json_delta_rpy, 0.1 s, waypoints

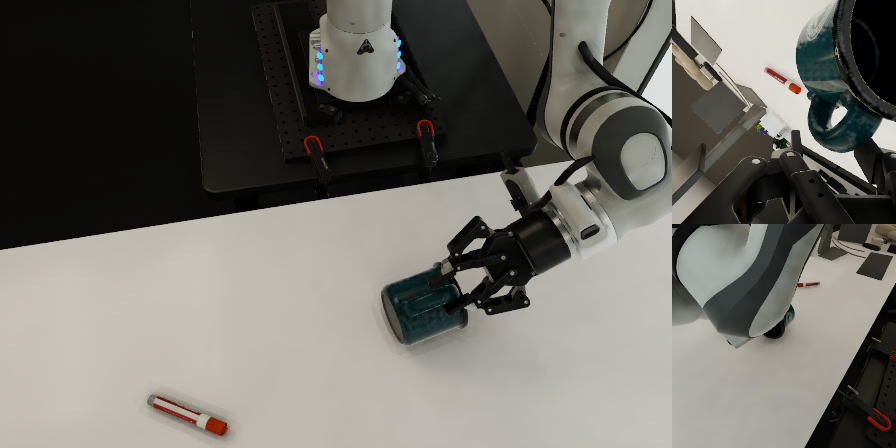R 513 -2 128, 13 -90 -42, 62 41 -67, 44. Camera 836 -219 816, -55 12 -82, 21 98 0

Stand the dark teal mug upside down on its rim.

{"arm": {"position": {"x": -1.4, "y": -5.0, "z": 10.1}, "rotation": {"roll": 0.5, "pitch": -0.3, "yaw": 0.8}}}
